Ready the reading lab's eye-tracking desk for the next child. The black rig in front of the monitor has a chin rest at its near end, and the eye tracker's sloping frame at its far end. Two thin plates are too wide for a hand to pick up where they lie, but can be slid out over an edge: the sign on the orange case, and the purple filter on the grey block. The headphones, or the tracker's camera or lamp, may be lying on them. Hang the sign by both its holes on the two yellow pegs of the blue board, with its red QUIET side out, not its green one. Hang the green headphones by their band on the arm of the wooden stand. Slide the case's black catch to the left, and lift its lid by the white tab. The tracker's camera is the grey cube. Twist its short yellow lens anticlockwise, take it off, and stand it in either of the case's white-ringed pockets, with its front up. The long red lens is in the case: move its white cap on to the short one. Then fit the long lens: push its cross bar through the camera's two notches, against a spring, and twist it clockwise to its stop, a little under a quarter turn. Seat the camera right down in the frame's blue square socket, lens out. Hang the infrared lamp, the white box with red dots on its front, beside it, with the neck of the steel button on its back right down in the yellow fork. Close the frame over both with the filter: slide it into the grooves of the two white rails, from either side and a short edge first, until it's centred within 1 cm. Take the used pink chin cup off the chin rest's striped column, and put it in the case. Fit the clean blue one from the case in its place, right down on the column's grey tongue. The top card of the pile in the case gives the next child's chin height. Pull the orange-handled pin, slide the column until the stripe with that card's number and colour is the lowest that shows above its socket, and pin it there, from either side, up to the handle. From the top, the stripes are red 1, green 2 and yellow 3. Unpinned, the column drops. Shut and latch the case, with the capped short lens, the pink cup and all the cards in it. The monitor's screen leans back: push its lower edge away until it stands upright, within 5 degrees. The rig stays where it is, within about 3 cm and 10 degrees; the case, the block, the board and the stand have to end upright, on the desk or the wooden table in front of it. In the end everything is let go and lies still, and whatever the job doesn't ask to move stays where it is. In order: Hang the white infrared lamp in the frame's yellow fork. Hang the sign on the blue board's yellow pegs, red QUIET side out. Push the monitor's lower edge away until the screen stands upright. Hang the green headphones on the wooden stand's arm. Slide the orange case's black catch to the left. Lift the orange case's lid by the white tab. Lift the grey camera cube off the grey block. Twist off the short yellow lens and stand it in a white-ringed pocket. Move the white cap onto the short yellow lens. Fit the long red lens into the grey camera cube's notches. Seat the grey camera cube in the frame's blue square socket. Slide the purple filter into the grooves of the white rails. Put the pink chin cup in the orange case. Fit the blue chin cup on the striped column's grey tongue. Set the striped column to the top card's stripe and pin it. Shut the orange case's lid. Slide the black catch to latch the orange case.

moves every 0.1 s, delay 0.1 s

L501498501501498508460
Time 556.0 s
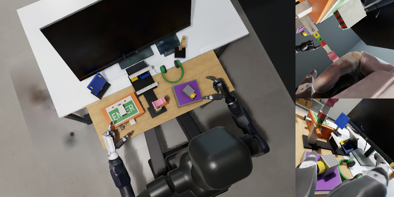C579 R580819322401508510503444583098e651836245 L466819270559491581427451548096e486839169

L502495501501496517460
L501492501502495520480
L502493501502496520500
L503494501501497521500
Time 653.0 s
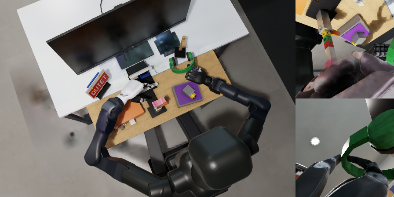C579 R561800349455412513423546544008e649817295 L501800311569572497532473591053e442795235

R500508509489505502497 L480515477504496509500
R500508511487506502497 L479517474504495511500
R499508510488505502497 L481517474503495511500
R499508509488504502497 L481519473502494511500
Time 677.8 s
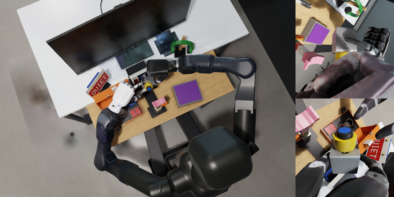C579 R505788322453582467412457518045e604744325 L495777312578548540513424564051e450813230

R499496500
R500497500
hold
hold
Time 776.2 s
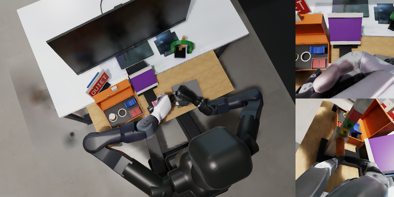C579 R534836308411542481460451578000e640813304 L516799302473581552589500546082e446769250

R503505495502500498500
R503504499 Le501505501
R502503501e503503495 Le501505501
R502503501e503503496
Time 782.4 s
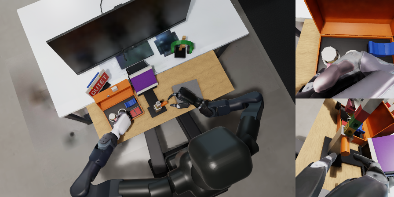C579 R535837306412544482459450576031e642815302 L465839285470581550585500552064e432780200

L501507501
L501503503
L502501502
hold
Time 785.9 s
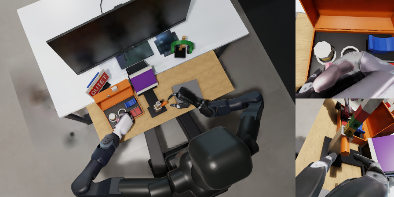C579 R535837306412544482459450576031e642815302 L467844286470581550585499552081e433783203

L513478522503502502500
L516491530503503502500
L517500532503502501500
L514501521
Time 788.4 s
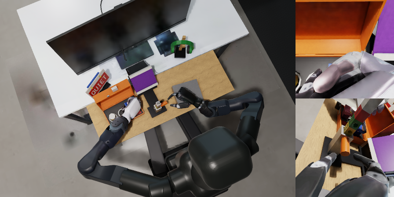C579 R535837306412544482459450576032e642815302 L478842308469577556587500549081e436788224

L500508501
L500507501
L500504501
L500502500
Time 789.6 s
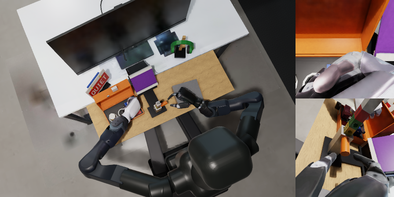C579 R535837306412544482459450576032e642815302 L477845309469577556587499549064e437790224

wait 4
L500496500
L500491500
L502475498
L504461496501499500490
L510450499505496499490
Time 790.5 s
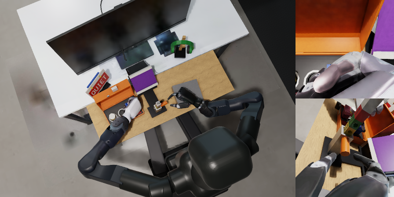C579 R535837306412544482459450576032e642815302 L479841308470577555587499549064e436788224

L516449500507494498490
L523450500508494497490
L527449501509495496490
L529449502507499496490
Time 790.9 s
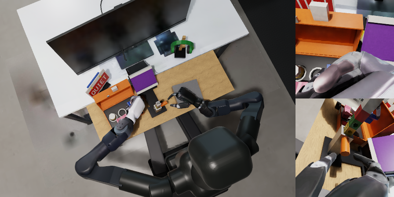C579 R535837306412544482459450576032e642815302 L484823307465574558582494557064e435782225

L531449503504503497490
L530448504503506498490
L531447503502508499490
L531449498498508501490
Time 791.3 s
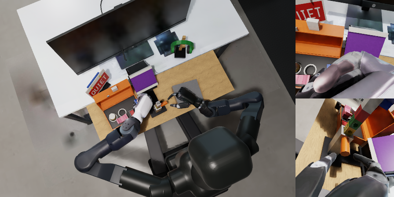C579 R535837306412544482459450576032e642815302 L494806307471574560583488555064e436775231

L533451494495508503490e511463528
L534461494498507505490e514472531
L532474495501505505490
L529485494500504504490
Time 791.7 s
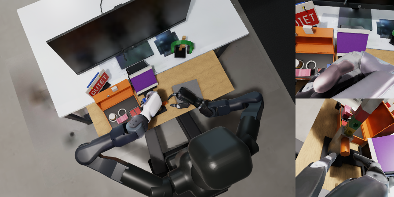C579 R535837306412544482459450576032e642815302 L505791305472577557587494550064e440764240

L523490495499503503490
L517492496
L511499497
L507504498
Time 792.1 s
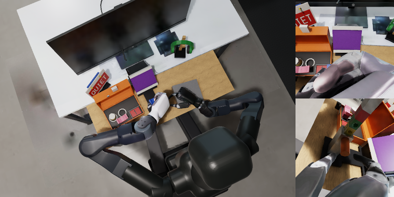C579 R535837306412544482459450576032e642815302 L513788303471577557588498547064e444760248

L505507498
L505507499499500501490
L505507498
L505506499
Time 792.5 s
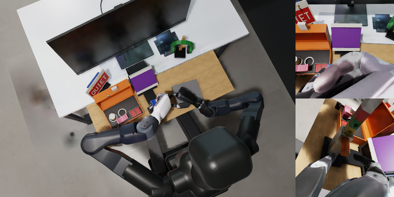C579 R535837306412544482459450576032e642815302 L515791302470577557588499547064e446762250

L505506499
L503504499
L502501499
hold
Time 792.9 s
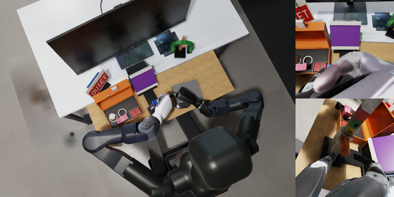C579 R535837306412544482459450576032e642815302 L516793302470577557588499547064e447763251

hold
L500502500
L500505500
L500507500
L500507499
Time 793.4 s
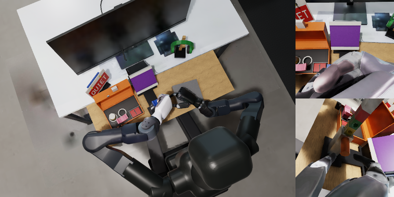C579 R535837306412544482459450576032e642815302 L516794302470576557588499547064e447764252

L500506499
L501505499
L501504500
hold
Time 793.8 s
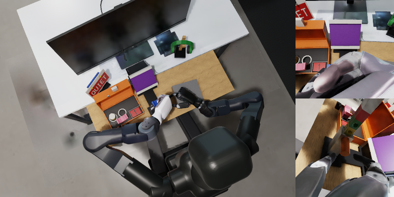C579 R535837306412544482459450576032e642815302 L516796302470577557588499547064e447766252

hold
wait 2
L500503500
L499506500
L500506499
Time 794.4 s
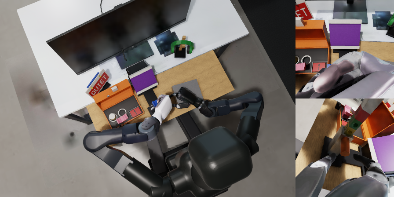C579 R535837306412544482459450576032e642815302 L516797302470576557588499547064e447767252

L500506499
L501507500
L500506500
L500504499
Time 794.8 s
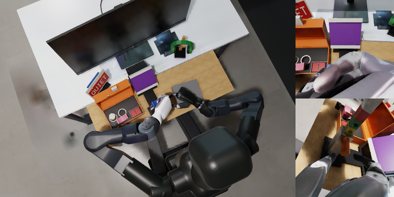C579 R535837306412544482459450576032e642815302 L516799302470576557588499547064e447769252

L500503498
L500503498
L500503499
L500503499
L500502499
L500502499
L500502499
L500502499
L500502499
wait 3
L500501500500500500528
L500500500500500500528
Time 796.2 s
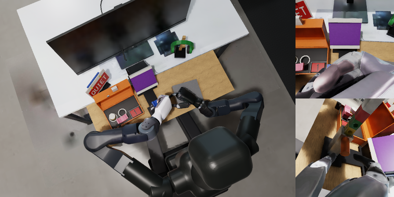C579 R535837306412544482459450576032e642815302 L516799302470576558588498547064e447769252

L500500500500500500518
L501494503502500500505
L500494503
L500495502
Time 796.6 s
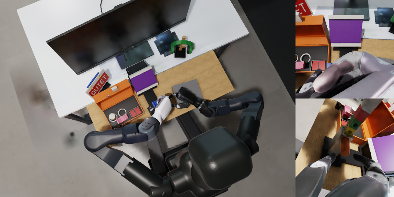C579 R535837306412544482459450576032e642815302 L516801302470577556588500547081e447770252

L500496501
L500498501
hold
hold
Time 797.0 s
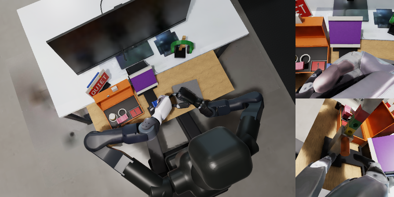C579 R535837306412544482459450576032e642815302 L516800302470577557588499547081e447769252

L501495499
L501491497
L500480491499499498500
L498471485499498495500
L486477485499496489500
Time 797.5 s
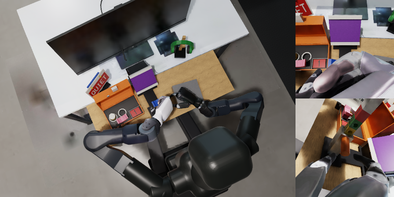C579 R535837306412544482459450576032e642815302 L517795299472579555588498547081e446767250

L475492485497493485500
L469504484494491483500e474521449
L470508484493491482500e477524448
L474509486493491481500
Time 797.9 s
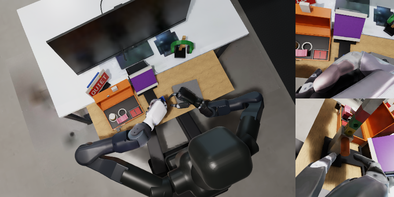C579 R535837306412544482459450576032e642815302 L510791293486585550583482554081e438767237

L477510488493491482500
L481509492493491482500
L484508494493492482500
L487508496493492482500
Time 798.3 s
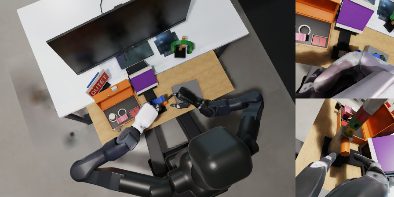C579 R535837306412544482459450576032e642815302 L503793289505591542571467562081e433773221

L490508498492492482500e499519479
L493508500492493481500e500522484
L496507501494494481500
L496509500493494481500
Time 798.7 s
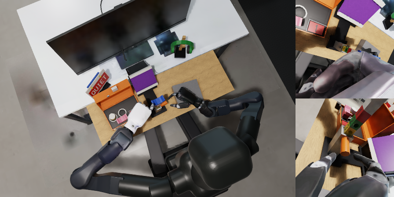C579 R535837306412544482459450576032e642815302 L500794289524590535556457571081e433778213

L496509500493493481500
L496508501493493481500
L497508501493493481500
L497508501493493481500
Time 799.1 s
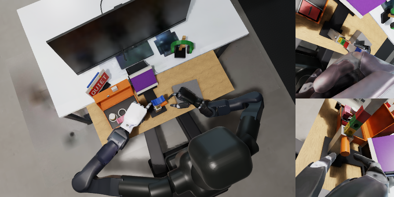C579 R535837306412544482459450576032e642815302 L500796289545584530537451579081e433784209

L497508500493494481500
L497508501493494481500
L498508501493494481500e506522491
L499508501493494481500e507523491
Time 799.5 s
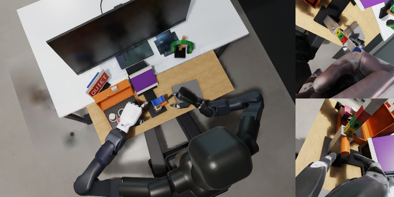C579 R535837306412544482459450576032e642815302 L499798289563572528518451585081e434790205

L499508501493494481500
L498509500493494481500
L498509500493493481500
L499510501493493481500
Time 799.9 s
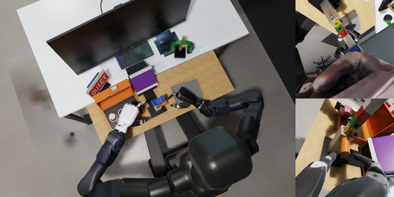C579 R535837306412544482459450576032e642815302 L498799290578556528499456590081e437797202

L501510501493494481500
L502512502494494481500
L502513503494494481500
L504516504493494480500e509518496
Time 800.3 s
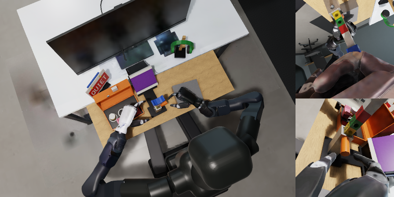C579 R535837306412544482459450576032e642815302 L499802290588537531482466592081e440805199

L505518504493494480500e510518497
L508522504494495481500
L510523505495496481500
L511524506494496481500
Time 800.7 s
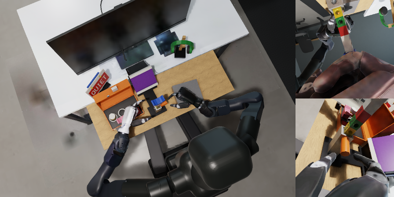C579 R535837306412544482459450576033e642815302 L500808293592516537467479592081e445813198

L511522505495496483500
L510518504497497486500
L507512502498498492500e506507501
L505510502498498494500e503503502
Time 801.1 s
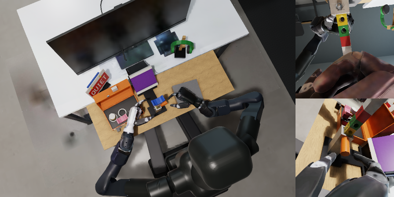C579 R535837306412544482459450576033e642815302 L504816295591500541459491591081e452823198

L505509502498499494500
L503508503498498493500
L504507502498498493500
L504508501498499494500
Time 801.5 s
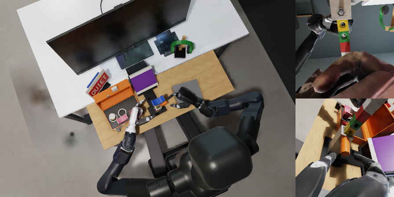C579 R535837306412544482459450576033e642815302 L505818296590494543457496590081e454825199

L504508501499499494500
L504508502499499494500
L503506501498499496500
L502504500
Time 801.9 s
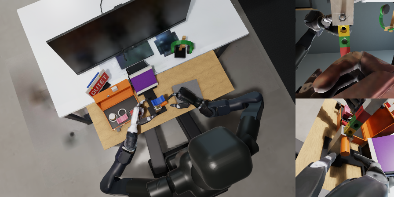C579 R535837306412544482459450576033e642815302 L506821297589489544455500589081e456828199

hold
hold
hold
hold
hold
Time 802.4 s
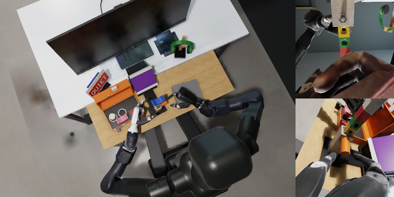C579 R535837306412544482459450576033e642815302 L506821297589488545455501589081e457828198

hold
hold
hold
R495503500 L506498503500500500460
R490505499 L512497506500500500460
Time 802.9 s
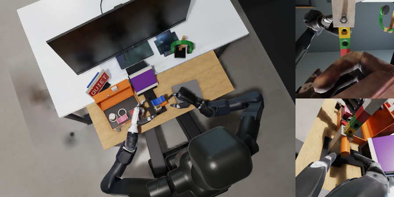C579 R534837306412544482459450576033e642815302 L507821297588488545455502589072e457829199

R488506498 L515496507501501500481
R489505498 L513495507
R491504499 L510497506
R494502499 L506498503
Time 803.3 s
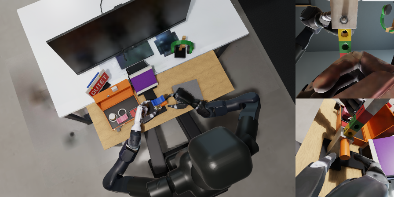C579 R531839306412544482460450577033e639817302 L511821299588487545455502589043e459830202

R495503499 L506498503e496496508
R495503499 L506498503e495495510
R494504499 L508496503
R493504499 L507496504
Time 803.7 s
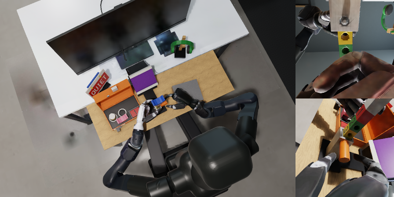C579 R529839305412543482460450577033e637819302 L514821300588488545455502589043e459830205

R494503499 L506497504
R497502499 L504498502
R499502499 L501498501e496496504
Le496496503
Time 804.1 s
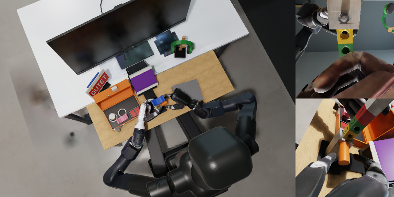C579 R527840305412543482460450577033e635820302 L516820301588487545455502589043e459831207

hold
hold
hold
hold
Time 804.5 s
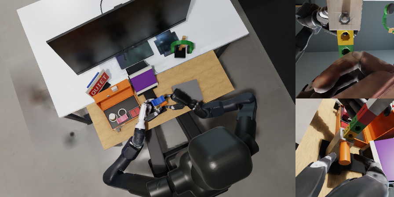C579 R527840305412544482459450577033e635820302 L516820301589488545455502589043e459830207

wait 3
R500500501501500500464 L500500500500500500461
R500500501501500500464 L500500500500500500461
R500500500500500500485 L500500500500500500488
R500500500500500500485 L500500500500500500488
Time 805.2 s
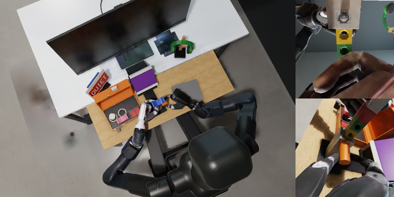C579 R527840305412544482459450576020e635819302 L516820301589488545455502589018e459830208

R500500500500500500485 L500501500500500500488
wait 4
L500499499
L500499500
R503500502 L500499500
R506499503
R506499503 Le494494504
R507499504 Le493493504
R508500504
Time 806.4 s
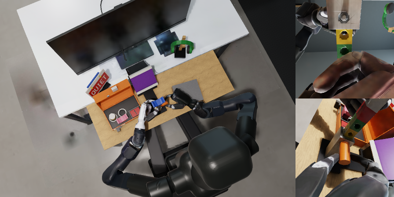C579 R528840305412544482459449576020e636819302 L516820301589488545455502589018e458829208

R509500505
R510499505
R508499504
R505500503
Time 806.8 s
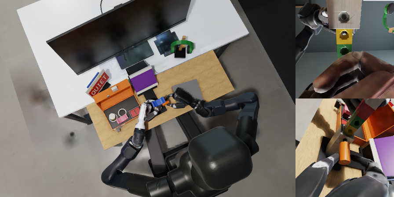C579 R530840306412544482459449576020e637818302 L516820301589488545455502589018e457828208

R503500501 Le496495503
R503500501 Le496496503
R502500501
R502500501
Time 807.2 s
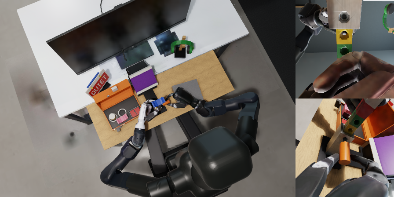C579 R531840307412544482459449576020e638817302 L516820301589488545455502589018e456827209

R502500501
hold
hold
hold
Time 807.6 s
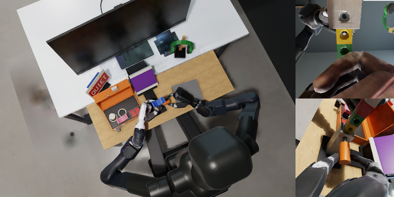C579 R531840307412544482459449576020e639817302 L516820301589488545455502589018e456827209

hold
R505500503
R510500505
R512500506
R512500507
R507500504
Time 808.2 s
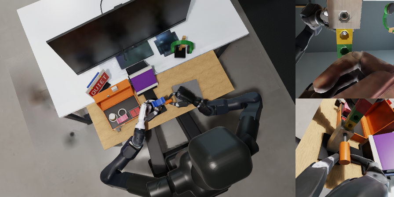C579 R535840309412544482459450576020e641816302 L516820301589488545455502589018e456827209

R503500502
L500506500
L500511500
L501516500e502502498
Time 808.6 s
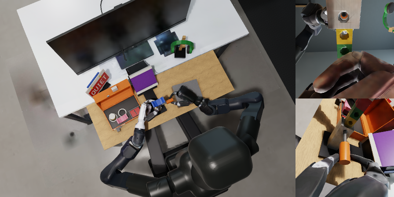C579 R536841309412544482459450576020e642815302 L516820301589487544455501589018e456827209

L500519500e503503498
L499519501
L499522501496499502490
L498524501496499502490
